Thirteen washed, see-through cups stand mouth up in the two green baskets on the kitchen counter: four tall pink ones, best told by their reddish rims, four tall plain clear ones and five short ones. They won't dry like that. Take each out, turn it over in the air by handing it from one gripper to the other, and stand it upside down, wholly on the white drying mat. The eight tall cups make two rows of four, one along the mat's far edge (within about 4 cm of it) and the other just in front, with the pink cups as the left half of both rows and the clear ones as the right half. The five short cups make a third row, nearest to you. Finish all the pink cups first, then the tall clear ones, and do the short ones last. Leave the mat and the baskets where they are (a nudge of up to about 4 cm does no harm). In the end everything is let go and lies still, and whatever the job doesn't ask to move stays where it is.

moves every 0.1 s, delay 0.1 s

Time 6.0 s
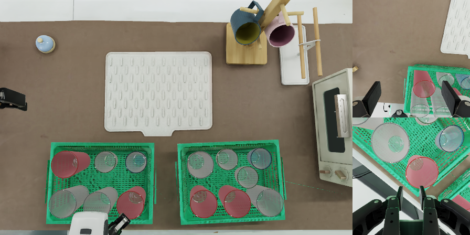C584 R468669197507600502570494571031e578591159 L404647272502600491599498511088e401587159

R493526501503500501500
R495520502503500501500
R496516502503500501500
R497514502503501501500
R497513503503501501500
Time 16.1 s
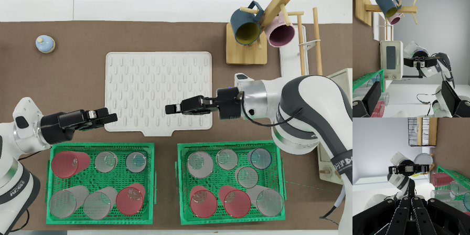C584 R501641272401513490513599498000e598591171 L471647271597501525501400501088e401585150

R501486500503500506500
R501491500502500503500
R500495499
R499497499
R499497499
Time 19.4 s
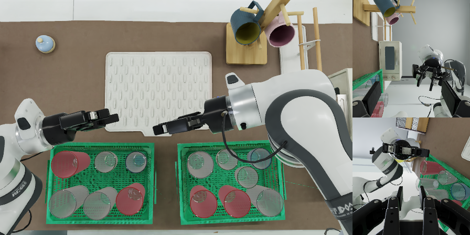C584 R495638258410537479533592521031e597588164 L472647270597500525500400501088e401585150

R486506472510494480500
R489507480508495483500
R486506476509495483500
R485508473510494481500
R488508479509496484500
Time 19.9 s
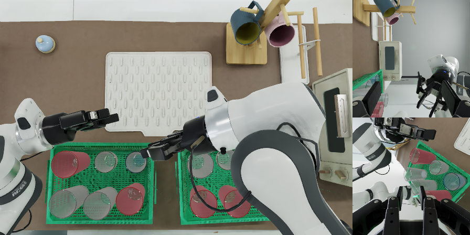C584 R489639246421557476547581535031e596586157 L472647270597500525500400500088e401585151

R485510477510495483500
R485513475510495482500
R488513480509496484500
R486515478510496484500
R487519477511495483500
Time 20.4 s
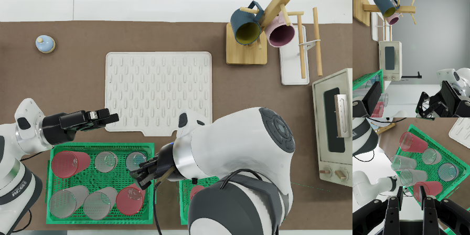C584 R483644234436573476557566549031e594586152 L472647270597500525500400500088e401585151

R488519480510496484500
R487522478510495484500
R487525477511495484500
R487526479511496485500
R485530479511496485500
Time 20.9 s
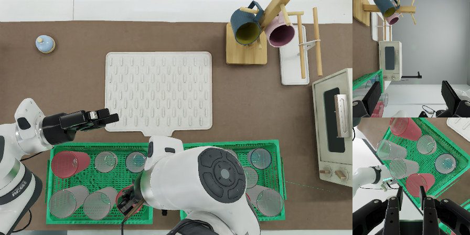C584 R478651222454587480563548561031e592586150 L472647270597500525500400500088e401585151

R485532479511495484500
R484532480510495485500
R482534481510494485500
R480535482511494484500
R481532486510495486500
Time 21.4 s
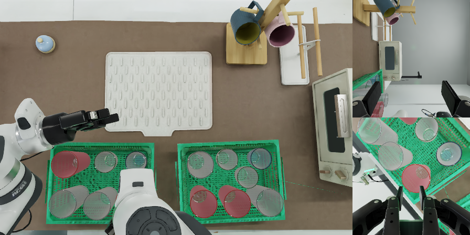C584 R475663210475596488565526572031e589586150 L472647270597500525500400500088e401585151

R479531487510495486500
R479527490510495487500
R480523494508495489500
R481520496507496490500
R483516499505497491500
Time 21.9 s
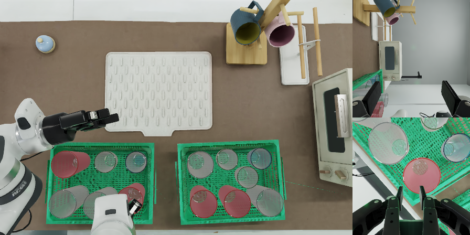C584 R471674201493600498561506579031e584588154 L472647270597500525500400500088e401585151

R485514501505498492500
R485511503504498494500
R486509504504499495500
R487508505504499496500
R488508505504500496500
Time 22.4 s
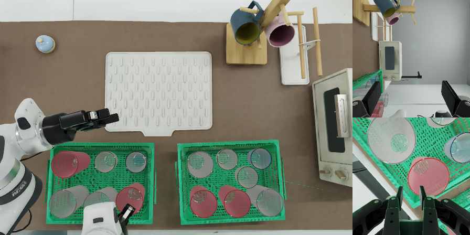C584 R470680198501600502557498582031e580590157 L472647270597500525500400500088e401585151

R488507505503500497500
R489506506503500497500
R489506507503501498500
R489504508503501498500
R490503508
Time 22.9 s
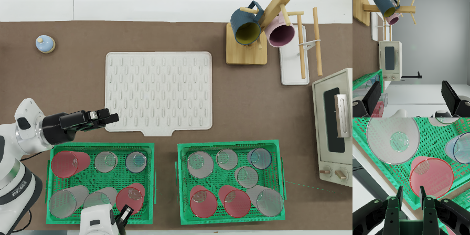C584 R469682197504600503556495583031e578591159 L472647270597500525500400500088e401585151

R490502508
R490501508
R490501508
R490500508
R490501506
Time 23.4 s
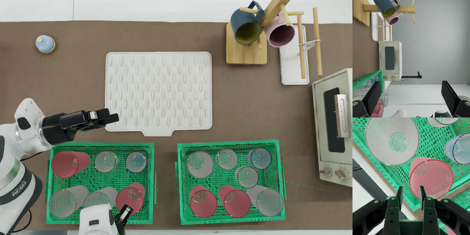C584 R469682198505600505556493582031e578591159 L472647270597500525500400500088e401585151

R493501505
R496501504
R497500504
R498499504
R498499503
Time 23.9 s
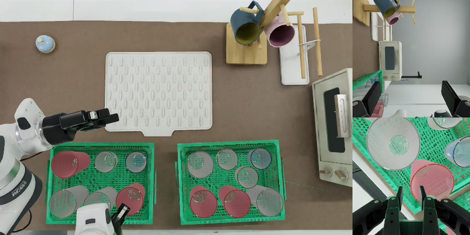C584 R467683199505600505557493582031e576592161 L472647270597500525500400500088e401585151

R498499503
R498499503
R498500503
R498500503
R498500503
R499500503
R499500503
R499500503
R499500503
R499500503
R499500502
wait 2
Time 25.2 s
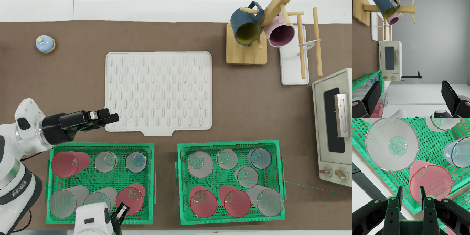C584 R467683199505600506557492582031e576592161 L472647270597500525500400500088e401585151

hold
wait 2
R501510501
R501521502
R501529502
R501535501
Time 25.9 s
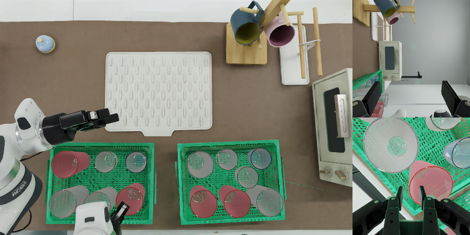C584 R467685200506600506557492582031e575593162 L472647270597500525500400500088e401585151

R501531500
R502524500
R502513500501500502469
R502505499501500502469
R502501499501500502471
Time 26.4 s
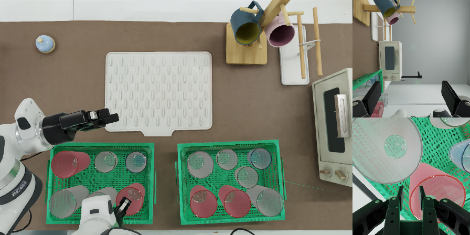C584 R466694200507600504557493582021e573595165 L472647270597500525500400500088e401585151

R502500499501500502488
R503500498501500502493
R503499498501500502493
R503495498501500502493
R503491498
R503479498
R503467498
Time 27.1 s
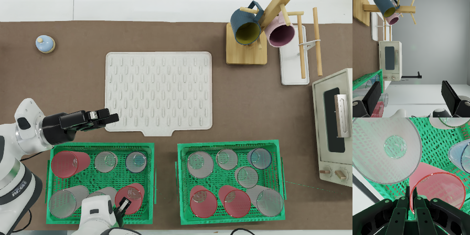C584 R466693201507600505557492582007e573595165 L472647270597500525500400500088e401585151

R504456498500500503493
R505450497498501505493
R508449499494503511493
R512450504491505516493
R519453515489507519493
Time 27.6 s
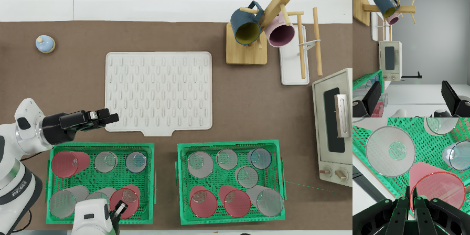C584 R465680201501600503560497580007e576592161 L472647270597500525500400500088e401585151

R523457523490508520493
R523469520493506517493
R524474521494506517493
R523475520493506517493
R523475522494506517493
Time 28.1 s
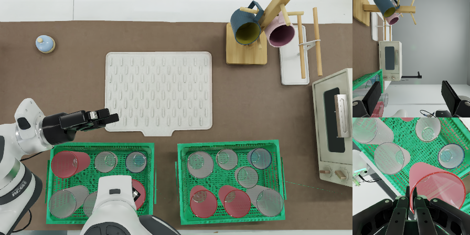C584 R470665210481598490566520572007e585588156 L472647270597500525500400500088e401585151

R526473526494507518493
R526472528494508519493
R525473526494508518493
R525474527494508518493
R525474527493508519493
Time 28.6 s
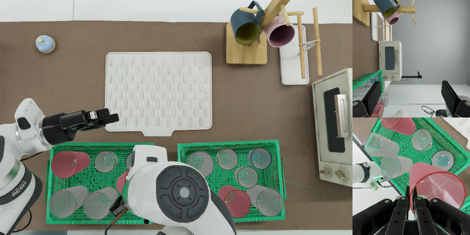C584 R477656222461590482567541562007e590587153 L472647270597500525500400500088e401585151

R524476523494507517493
R526476525493508518493
R526475526493508519493
R524477522493507518493
R526478524493508518493
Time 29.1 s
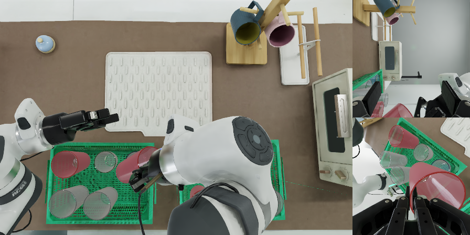C584 R484648235443579478563560550007e593586154 L472647270597500525500400500088e401585151

R526479526492509520493
R522482523494508518493
R523484526493508519493
R523485530492509520493
R519487526494508518493
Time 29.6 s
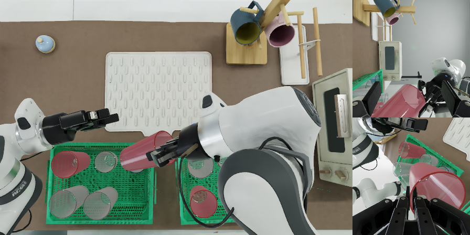C584 R492642245427564476554576537007e596586156 L472647270597500525500400500088e401585151

R520490531493508519493
R521490534492509521493
R517491528494508519493
R520492531493509520493
R519492531493509520493
